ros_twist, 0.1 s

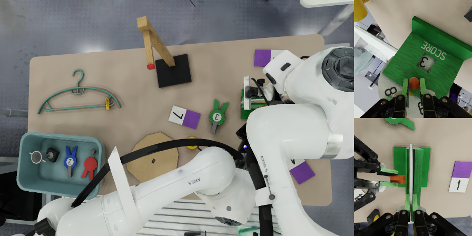R 559 -368 163, 1 8 -100, 100 -4 0, 5. L 518 -344 111, 79 -35 -51, 0 82 -57, 20. Camera 467 -210 860, 5 19 -98, 1 -98 -19

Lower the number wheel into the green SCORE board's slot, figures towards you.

right_twist: {linear: {x: 0.000, y: 0.000, z: 0.000}, angular: {x: 0.00, y: 0.00, z: 0.00}}
right_gripper: {position: 0.000}
left_twist: {linear: {x: -0.002, y: 0.000, z: 0.005}, angular: {x: 0.00, y: 0.00, z: 0.00}}
left_gripper: {position: 0.000}
